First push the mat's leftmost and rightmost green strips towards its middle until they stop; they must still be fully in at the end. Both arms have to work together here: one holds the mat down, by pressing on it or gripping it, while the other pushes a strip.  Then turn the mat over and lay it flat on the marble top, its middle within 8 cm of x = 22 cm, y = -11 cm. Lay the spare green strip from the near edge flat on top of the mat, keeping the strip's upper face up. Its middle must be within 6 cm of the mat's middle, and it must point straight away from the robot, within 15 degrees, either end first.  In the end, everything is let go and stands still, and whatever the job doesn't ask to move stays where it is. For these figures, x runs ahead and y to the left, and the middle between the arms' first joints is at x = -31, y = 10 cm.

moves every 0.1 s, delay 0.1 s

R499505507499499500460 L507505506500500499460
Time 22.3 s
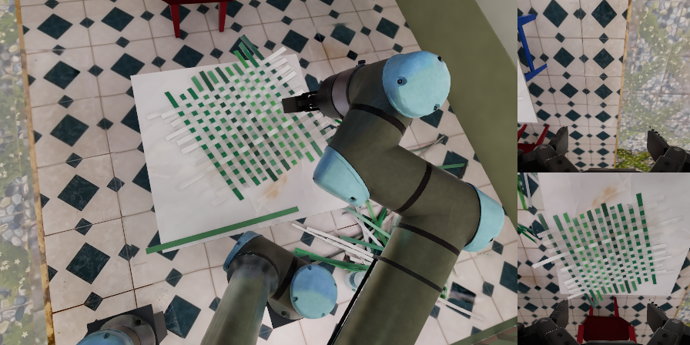C569 R545645341486588545404499471088 L369646288489589545404502472087

R499510514498499499460 L514510512499499498460
R498522531497498498460 L531521526498498496460
R497530542496497498460 L542529535497498494460
R496538552494496498460 L553536543497498493460
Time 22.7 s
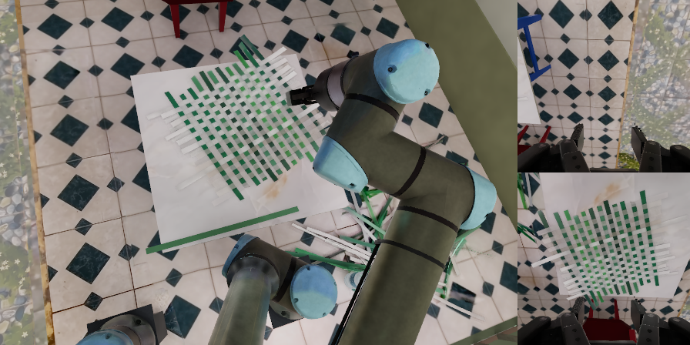C569 R545651350487590542405500469048 L379652296492590543405506471046

R496539554494496497460 L554537545497498493460
R496539556494496497465 L555539546497497493468
R495539555494496497481 L555539546497497492483
R495539555494496497492 L555540546497497492494
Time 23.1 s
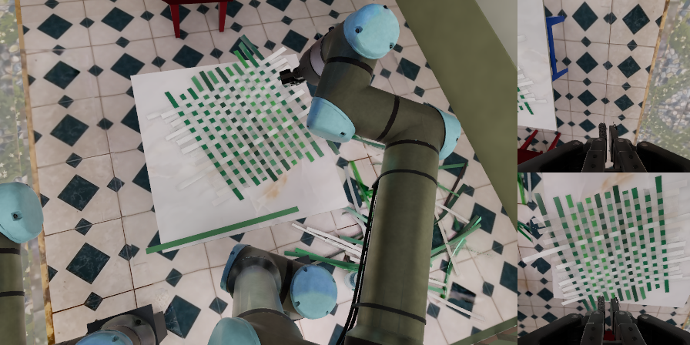C569 R543664367488593535406501465005 L396665310498592540406512468003

R495539556494496497500 L556540547496497492500
R496539556494496497500 L555540547496497493500
R496539556494496497500 L556539546496497492500
R496539555494495497500 L555539546497497492500
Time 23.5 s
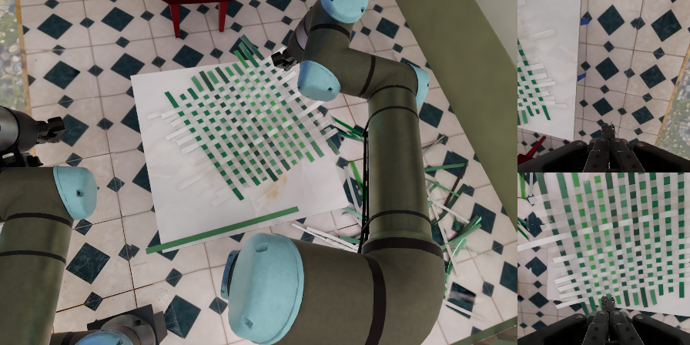C569 R542680390490596526409502459000 L419681329507593535410521463000

R496539556494495497500 L556539546497498492500
R496539556494495497500 L556540546497498493500
R495540555494496497500 L556539546496498492500
R495539555494496497500 L556538547496497492500
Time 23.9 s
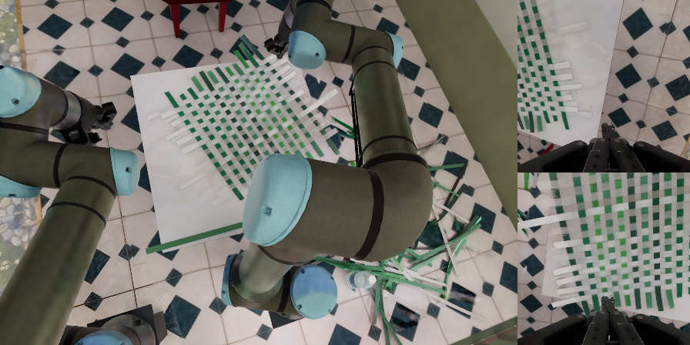C569 R540692408492598519411502454000 L436694344514594532413527460000

R495540555494496497500 L556537547497497492500
R496540555494496497500 L557538547497497492500
R496540555494496497500 L556538547497497492500
R495539555494496497500 L556538547497497492500
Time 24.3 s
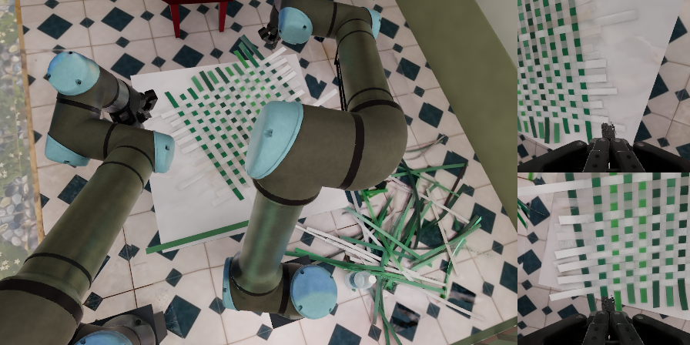C569 R539707428495599512413501450000 L456708361523593528417534455000

R495540555493495497500 L556538547497497493500
R495541553493495497500 L555539546497498492500
R496540553494496497500 L555538546497498492500
R495540544496497498500 L547537538497498494500
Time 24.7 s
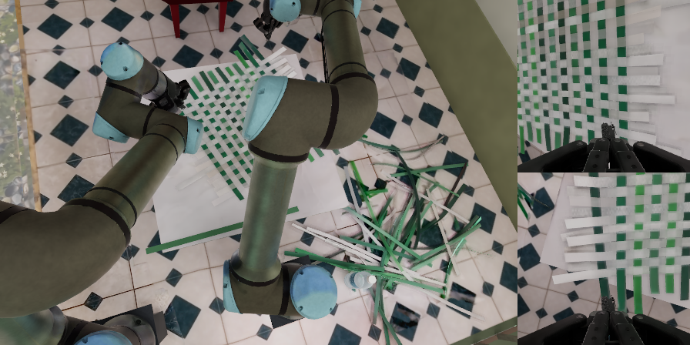C569 R537721448498600504416500445000 L476722378531592525423539451000

R495539537497498498500 L541534532498498496500
R495535524 L529531522
R495531518 L523528517
R496521509 L515520510
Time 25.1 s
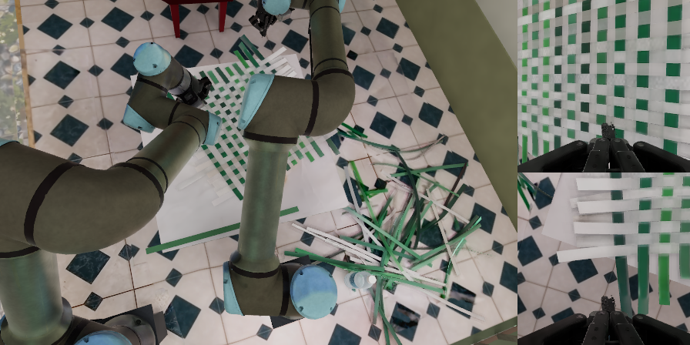C569 R536734461500600500418500443000 L490734389534591524426542448000

R497513506 L510514508
R498505502 L505506504
R499503500 L502503502
hold
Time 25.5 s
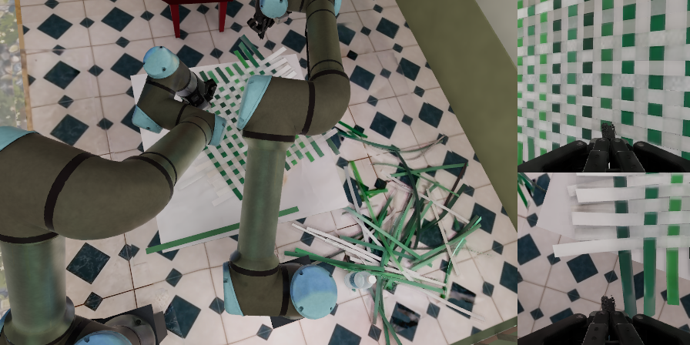C569 R535738463500600500418500443000 L493739391535591524426542448000

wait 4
R499505500 L501504501
R500509500 L501507501
R500517501 L501513502
R500521501 L501516503
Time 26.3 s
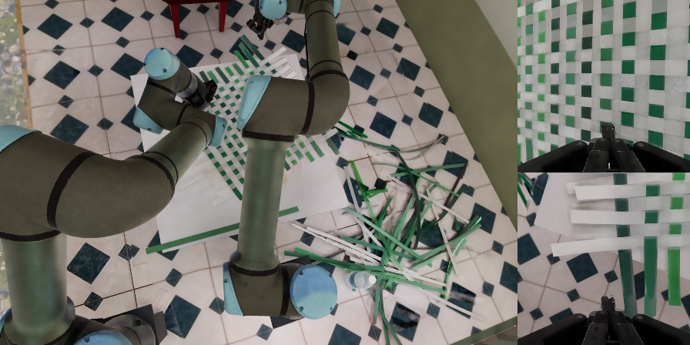C569 R535741463500600500418501443000 L493742392535591524426542448000

R500521501 L501516503
R500518500 L501512502
R500512500 L501507501
R499509499 L501505501
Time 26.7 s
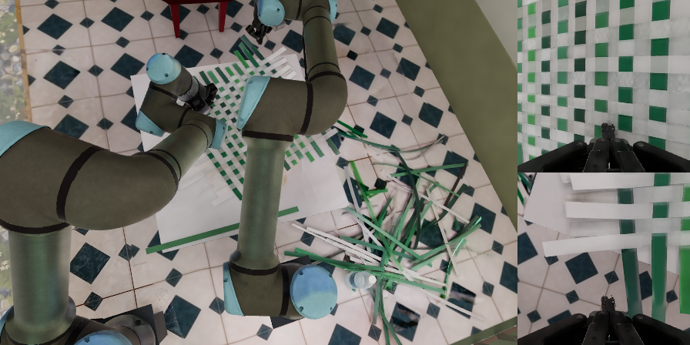C569 R535747464500600500418500443000 L494746392535591524426542448000

R496504497 L500503500
R494503495 L500502500
R490500494 L500502499
R489496494 L499502499
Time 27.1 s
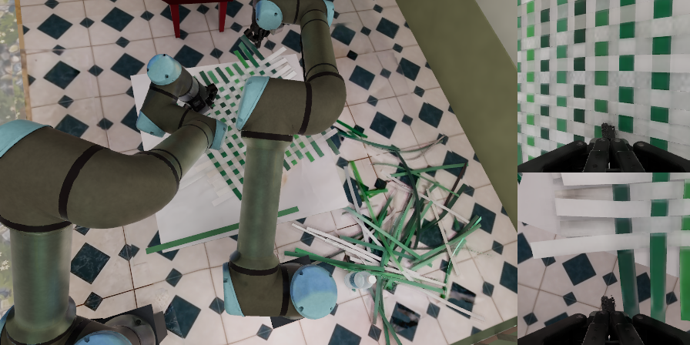C569 R533749462500600500418500443000 L494747393535591524426542448000

R487496493 L499502499
R488496492 L499502499
R489496493 L500502499
R492496495 L500502499
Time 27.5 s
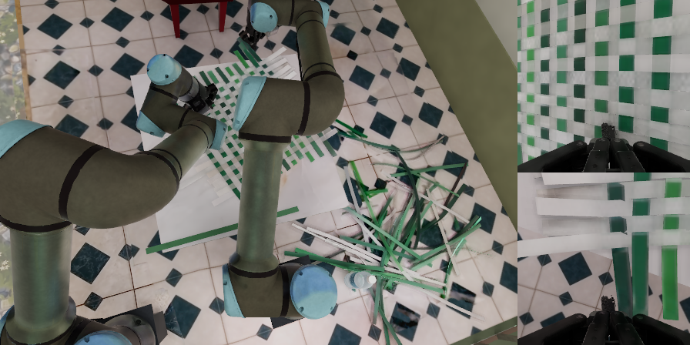C569 R529749459501600500418500443000 L494747393535591525426543448000

R495497498 L499502499
R498497500 L499502499
R504492504 L499501499
R510487508 L499499499
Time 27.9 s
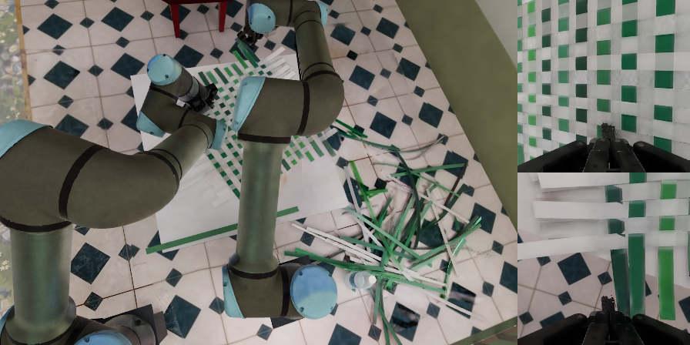C569 R528748459501600500418500443000 L494747393535590525426543448000

R519474509500500502500 L499489499
R525467507499501503500 L499480499
R534468491498504510540 L495475501499501501500
R541472479498507515540 L490477502498501502500
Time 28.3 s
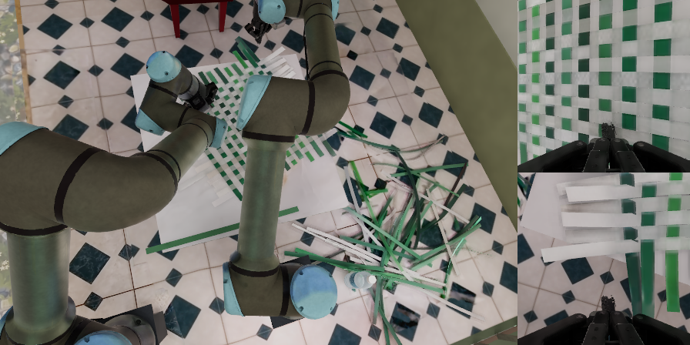C569 R536739461496600499417496444000 L493742392534591523425541448000

R548481463497509520540 L481485502497501505500
R550483461498509521531 L475491503497500506500
R551485458497510523518 L472496503496500507500
R551484458497510523505 L472496503496500507500
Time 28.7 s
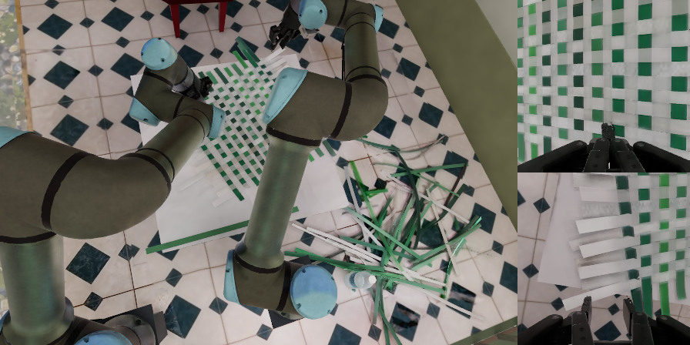C569 R551734448473596497415475454041 L487739392529594519423535447000

R551485458497510523500 L472496503495500507500
R551485458497510523500 L472496503496500507500
R551489459497512525500 L472496504495500507500
R552493459496513527500 L472499502495500508500
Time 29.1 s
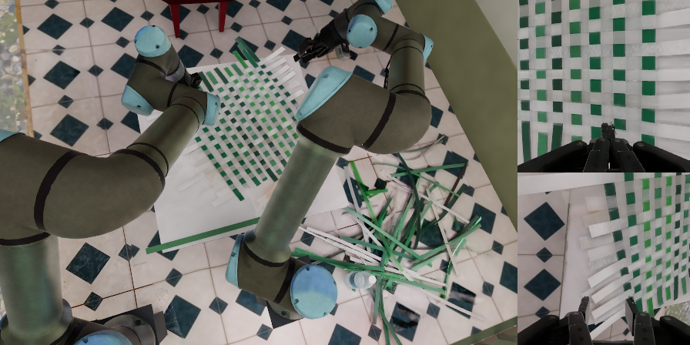C569 R570730433446584498422448466044 L477739393520597513420524445000

R553499460496514530500 L471498503495500507500
R553502461496514533500 L471499502495500507500
R553508460495515534500 L471499503495500507500
R554507461495515534500 L472499502495500508500
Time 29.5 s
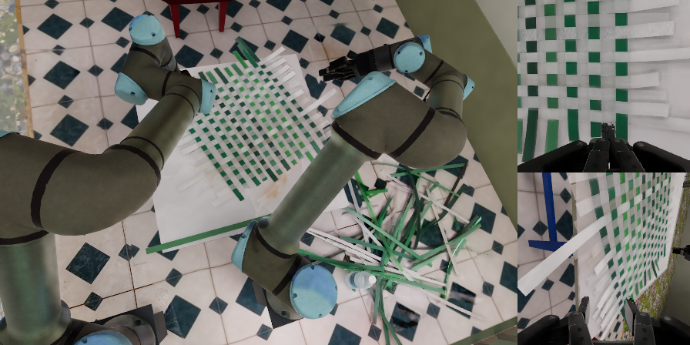C569 R591730416415552507447416484044 L465738394510599506418512444000

R553507462495515533500 L472500502496500507500
R552508464495515533500 L472499502496500507500
R536518473496512527500 L478502502497500505500
R522527483497509521500 L485504502497500504500
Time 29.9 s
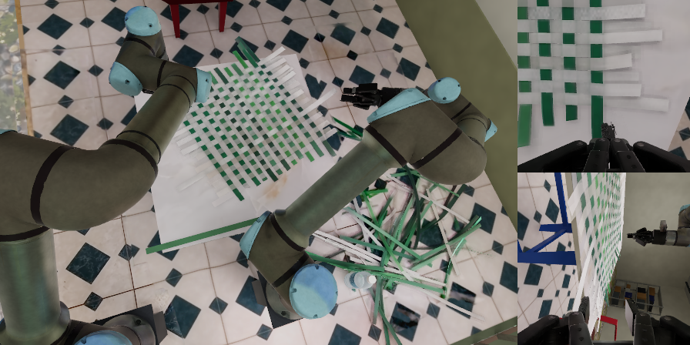C569 R609733403404515522484401497044 L456738395501600501417502444000

R505536493498506514500 L493506501
R500538498498506511500 L497504500
R496528501499504507500 L499502500
R498517500500502504500
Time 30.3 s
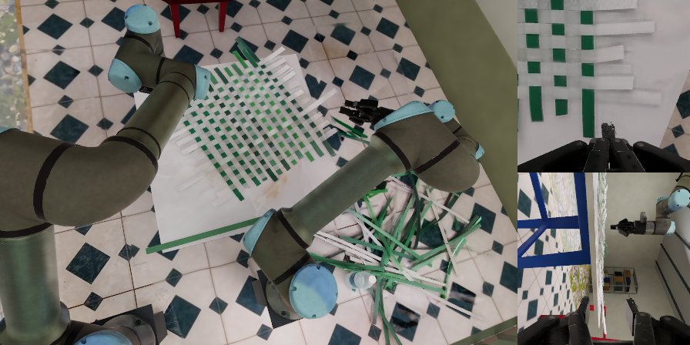C569 R609746402404501528499400500044 L454740395500600500417500444000

R500505500
R501502500
hold
hold
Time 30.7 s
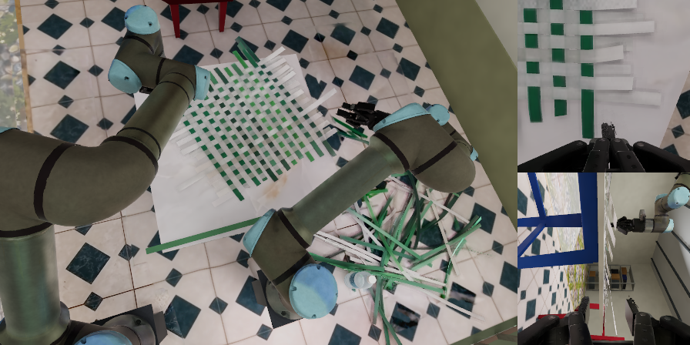C569 R609747402404500528500400500044 L454740395500600500417500444000

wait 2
R495500503 L500501499
R490500506 L500502499
R478500513 L499504498
R472499518 L498506498
R467498521 L498508497
R468498521 L498508497500499500500
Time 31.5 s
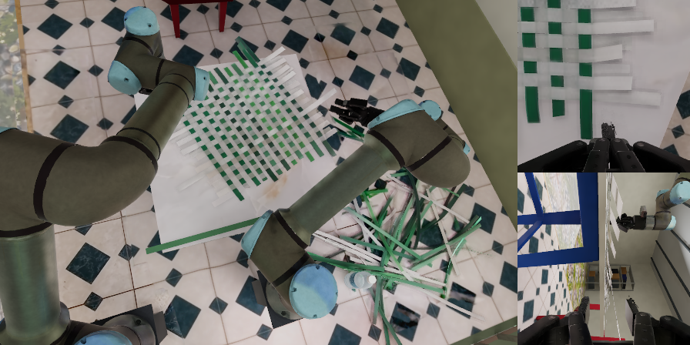C569 R601748406404500528500400500044 L454741395500600500417500444000

R475498516500499500460 L499509498
R482498512500499500460 L499509498
R492498506500499500460 L500510499
R496500502500500500472 L500510499
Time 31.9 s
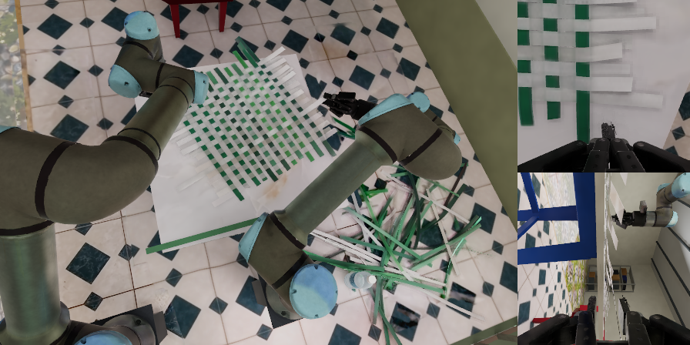C569 R593748412404500527500400500012 L453744394500600500418500443000

R499500500500500500488 L500509500
L500507499
L501505500
L502503500
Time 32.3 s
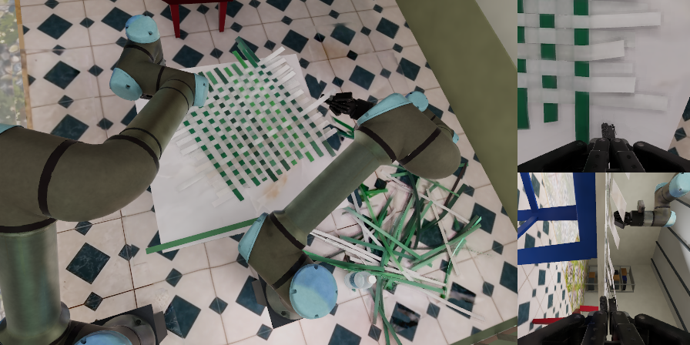C569 R592748412404500527500400500004 L453747394500600500418500443000

L505501503
L509500506
L511500508
L512500508
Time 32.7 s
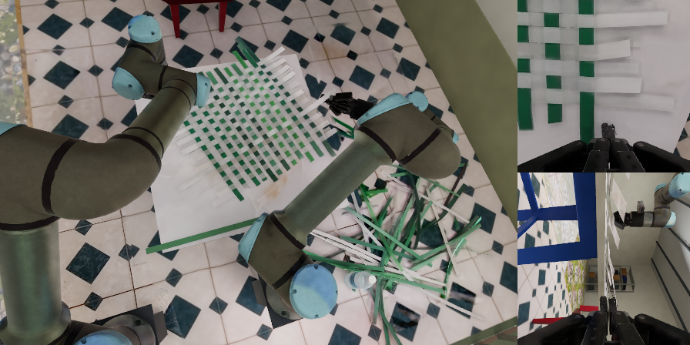C569 R592748412404500527500400500004 L455747395500600500418500443000

L511500507
L511500506
L508500504
L505500503
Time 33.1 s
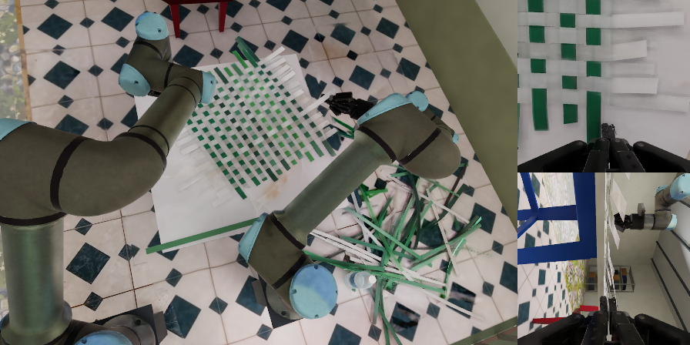C569 R592748412404500528500400500004 L459747398500600500418500443000

L499498498
L495496495
L490482489
L487467488501498500500
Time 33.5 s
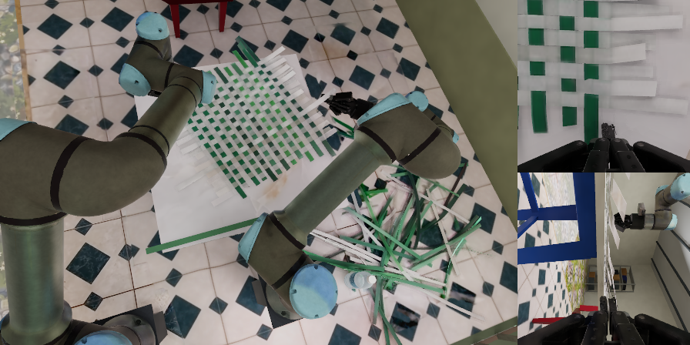C569 R592748412404500528500400500004 L458747397500600499418499443000

L490466468500492500540
L494474451500485500540
L498485430500479500540
L501490424501476500535
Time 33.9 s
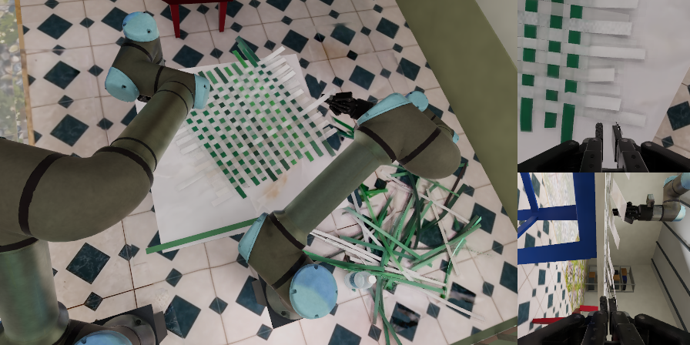C569 R592748412404500527500400500004 L454737384500600499426499433019

L502495419501475500523
L502494420501475500511
L502494419500475500500
L501495418500474500500
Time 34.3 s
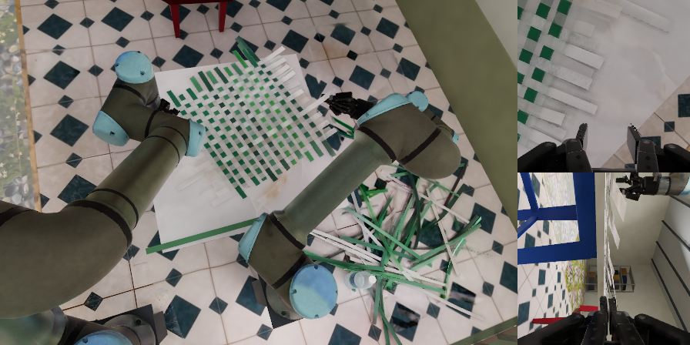C569 R592748412404500527500400500004 L455735355500600499450499413048

L502495419500474500500
L502495419501474500500
L502495419501475500500
L501496419501475500500
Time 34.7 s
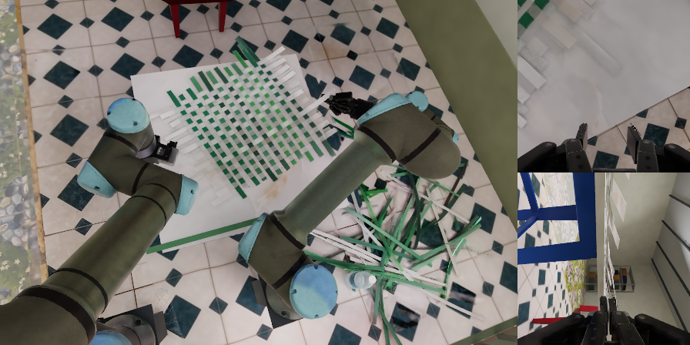C569 R592748412404500527500400500004 L456733321500600499485499401048

L501496419501475500500
L501496418500474500500
L502498422500476500500
L502500427500478500500
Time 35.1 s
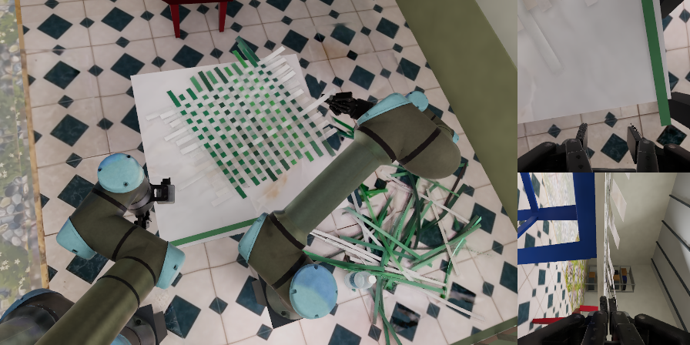C569 R592748412404500527500400500004 L456732291499600499517500402048

L505508443500486499500
L506514457501492499500
L506514475
L504510484
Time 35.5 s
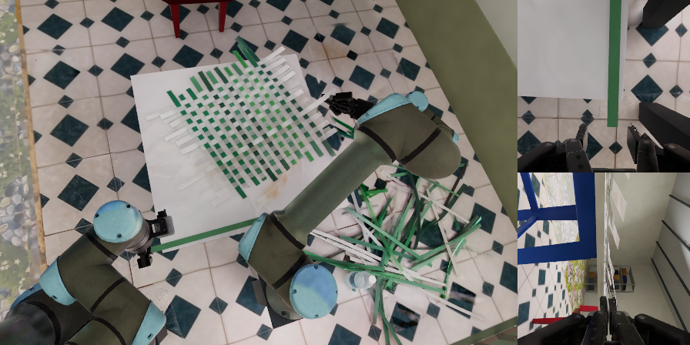C569 R592748412404500527500400500004 L458736274500600500530500405048

L501504494
L500503497
hold
hold
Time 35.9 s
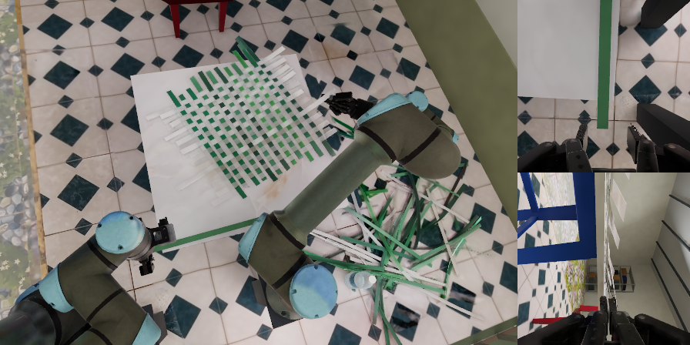C569 R592748412404500527500400500004 L459737272500600500530500405048

R501492504499502502497 L500506500
R501484509498503505497 L501511501
R503467519497506510497 L501521503499501501500
R503457525495508513497 L501526504
R503450530493511516497 L500527503
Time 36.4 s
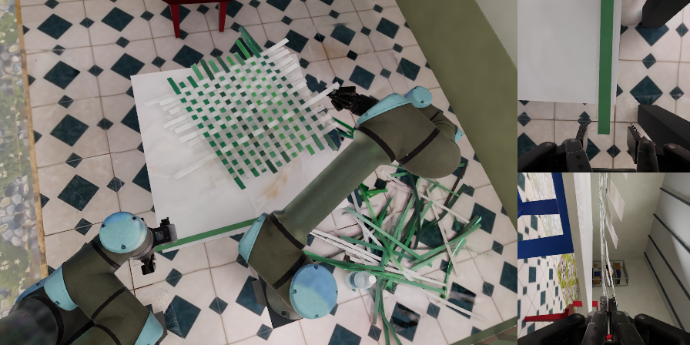C569 R593737417406491534511401503004 L459743273500600500529500404048

R503448531492511518497 L500523501
R503450531491510519497 L500516500
R503454529491508519497 L499511499
R503461524489505519497 L500505500501500500460
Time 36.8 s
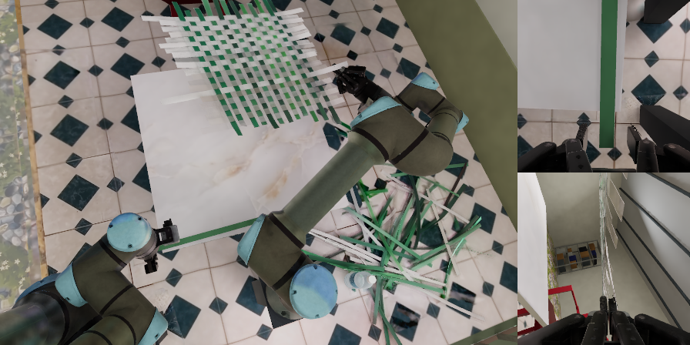C569 R595717429416475547534407512004 L459749274500600499529500404048

R503466521488503519497 L500502500501500500460
R502473514487499521497 L500500500500500500460
R501477510487497522497 L500500500500500499468
R500483502486492525497 L500500500500500499483
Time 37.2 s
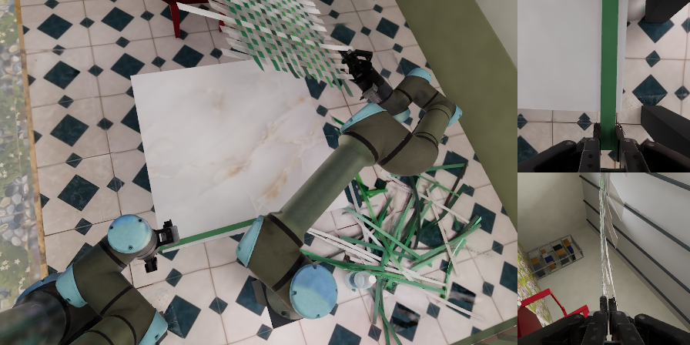C569 R596707434423464553554419523004 L459750274499600500529500404017

R499486498485488526497 L501499500500500499483
R499492491483484527497 L500495499500500500483
R498495488482481527497 L500491500
R498499483480478526497 L497485500
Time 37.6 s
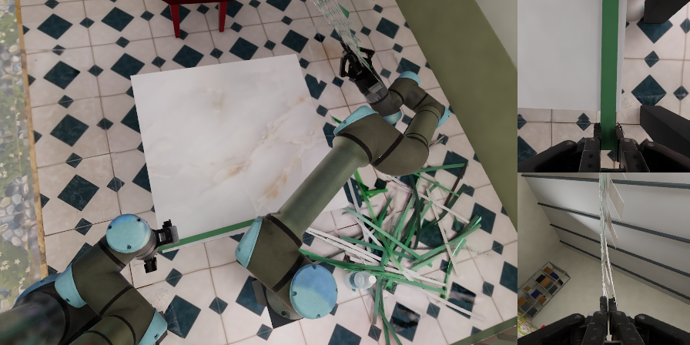C569 R596701433429450550571447547004 L459749273500600500529500404016

R497500481480476524497 L493481499
R497505478480473519497 L481483495
R498504476481472516497 L472488492
R499507475482470512497 L464493490
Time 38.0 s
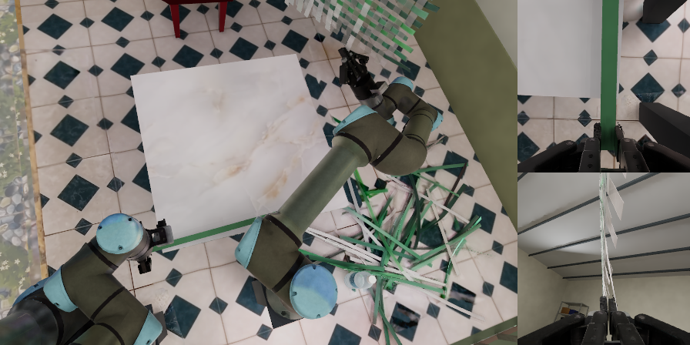C569 R594702426430442542561482577004 L455743272500600500529500404017

R500509474482469510497 L462495489
R500511474482467507497 L461495488
R500515473480466505497 L461495488
R500517473478466502497 L461495488
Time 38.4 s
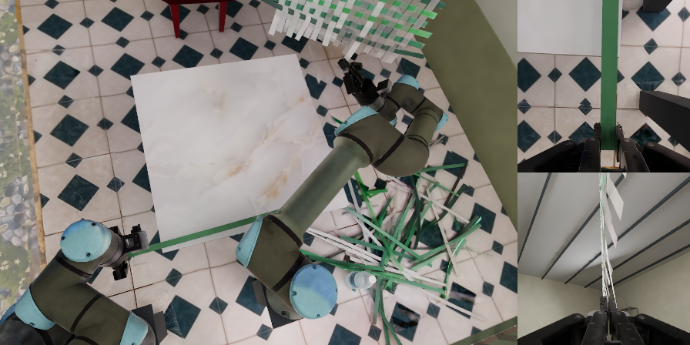C569 R594705416423441526526508596004 L441741268500600500529500404017

R500517473476466500497 L461495488
R501519473475467497497 L465495490
R501517473474467495497 L468495491
R502517472475468491497 L480497494
